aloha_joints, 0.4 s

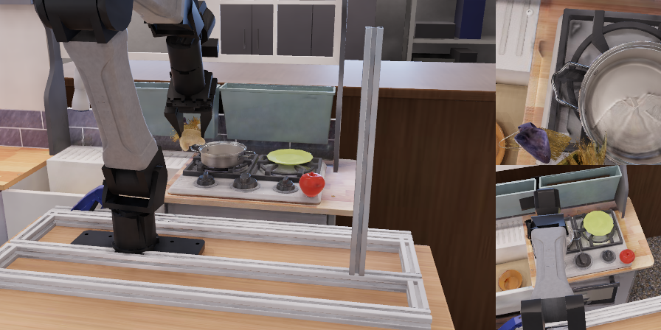R joints -6 70 51 -41 -7 -10, 265 -13 99, 51 7 -86, 11 -99 -2, 34. Camera -677 -299 379, 93 17 -33, 18 -98 0
[-0.099, 1.216, 0.883, -0.709, -0.124, -0.174, 0.47]

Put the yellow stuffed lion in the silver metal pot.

[-0.175, 1.476, 1.146, -0.777, -0.136, -0.267, 0.32]
